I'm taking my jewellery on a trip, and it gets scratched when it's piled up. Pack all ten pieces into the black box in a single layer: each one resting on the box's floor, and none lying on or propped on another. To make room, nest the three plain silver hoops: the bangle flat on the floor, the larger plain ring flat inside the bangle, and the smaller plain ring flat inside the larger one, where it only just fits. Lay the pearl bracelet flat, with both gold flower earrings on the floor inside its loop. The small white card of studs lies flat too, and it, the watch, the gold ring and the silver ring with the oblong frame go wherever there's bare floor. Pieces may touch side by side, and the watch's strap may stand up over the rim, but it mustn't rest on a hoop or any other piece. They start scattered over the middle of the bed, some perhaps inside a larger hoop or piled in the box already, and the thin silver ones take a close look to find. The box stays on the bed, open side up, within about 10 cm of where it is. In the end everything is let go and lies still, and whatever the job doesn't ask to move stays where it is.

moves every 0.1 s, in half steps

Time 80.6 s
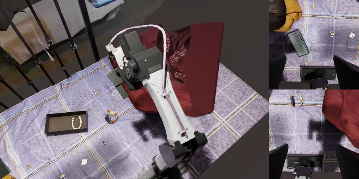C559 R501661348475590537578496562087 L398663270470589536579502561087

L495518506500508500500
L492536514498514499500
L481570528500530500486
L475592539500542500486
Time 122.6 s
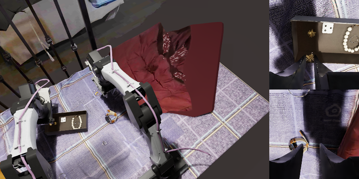C559 R471714373487597521579497561030 L403725338493594532599502516015

L499500502500500500504
L496512499499500502500
L492522497495498504500
L495534496493500502490
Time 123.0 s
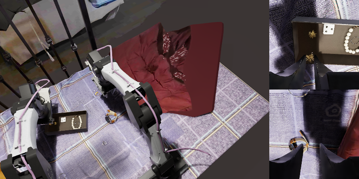C559 R471714373487597521579497561030 L402726338492595531599503516015

L498542496491500498490
L500542497491500498504
L498540499493500500500
L497534500
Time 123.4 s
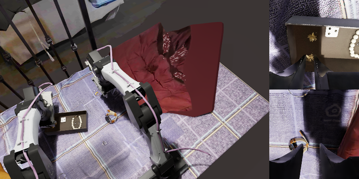C559 R471714373487597521579497561030 L402733337493596527599503516015

L498530503497502500490
L500530500
L500534497494502498504
L500530497
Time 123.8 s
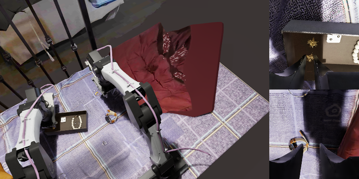C559 R471714373487597521579497561030 L402738338493597525599503516015

L501524498496500499490
L501524496496500499490
L502532491492500497504
L501514496498502499500
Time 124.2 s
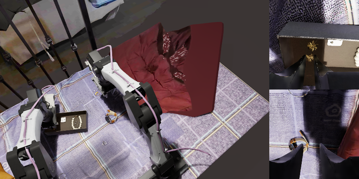C559 R471714373487597521579497561030 L402740337494597524599503516015

L500498500500502500490
hold
L500500500500500500504
hold
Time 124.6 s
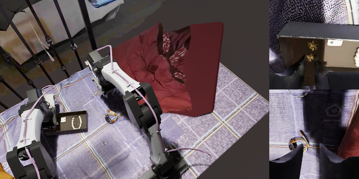C559 R471714373487597521579497561030 L402740337494597524599503516015

L500500500500500500490
R494464508506500505500 L500500500500502500514
R488426516513500510500 L500498500500502500508
R487426518513500510500 L500498500500502500505
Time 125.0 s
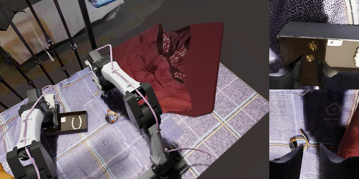C559 R471712373487597522579497561030 L402740337494597524599503516024

R486432519514500511500
R496482502503498502500 L494454515510500503500
R506522489497498498500 L489412532520500507500
R506528489 L489376534521500508500
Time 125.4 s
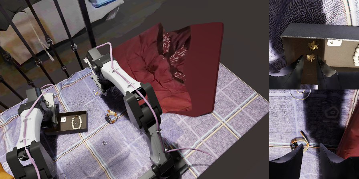C559 R470712374487597522579497561030 L402737339493596526599503516023

R507526490 L491348531524500508500
R501506498 L528352523521508506500
L561364516519514504500
R500496500 L612400507513522502500
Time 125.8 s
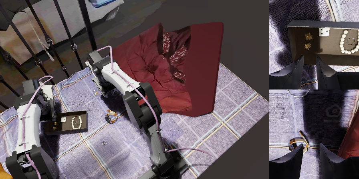C559 R471715373487597521579497561030 L407722342493595531599504512023

R500496500 L644432501507526500500
R500496500 L647484491500526497500
R500494500 L630524490496524495500
R499494502 L578538486498514496500
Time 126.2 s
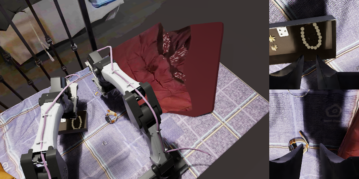C559 R471715373488597521579497561030 L431723343499595530600503495023

R499494502 L538530486
R499494502 L510512490
R499494502 L500498493
R497494500 L498486493
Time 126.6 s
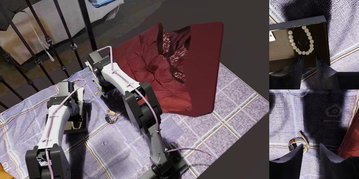C559 R471715373488597521579497561030 L434729342499596530600503493023

R497494500 L498482493
R499494502 L498480493
R499494502 L496478495
R499494502 L496478495
R499494502 L498478493
R499494502 L498478493
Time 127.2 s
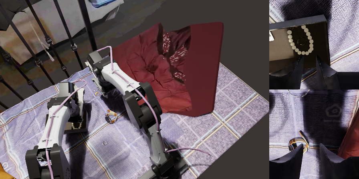C559 R471715373488597521579497561030 L434730342499596529600503493023

R499494502 L498476496
R499494502 L497474500
R499494502 L497472500
R497494500 L497472500
R497494500 L497472500
R499494502 L497472500
R493452510506502505500 L503498502502498497494
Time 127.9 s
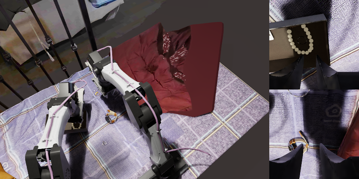C559 R471715372488597521579497561030 L434730342499596530600503494022

R487412518513500510500 L508528506498500496494
R500408533514500511500 L506546502494500495500
R519424544516500509500 L504558498490500497500
R527490520503500502500 L504566495488500496500
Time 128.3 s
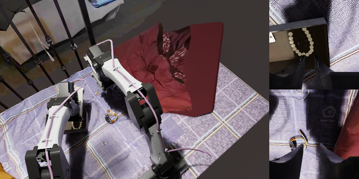C559 R472708376486596524579496561030 L434730343499595531600503494017

R528538503495500496500 L504570495488500496500
R513546492495500496500 L505564494488500496500
R507536488494498498500 L504560491487500498500
R501516496 L504560488487500498500
